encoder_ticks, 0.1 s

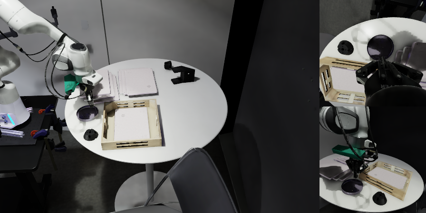R joints -33 -3 23 -141 5 138 -28, 471 -76 64, 1 2 -100, -27 96 2, 7. Camera 828 -1202 1006, 0 76 -65, 100 0 0
1672,2016,2315,449,2103,3623,1726,7

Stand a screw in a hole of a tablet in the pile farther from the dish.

1663,2023,2324,438,2073,3637,1741,7
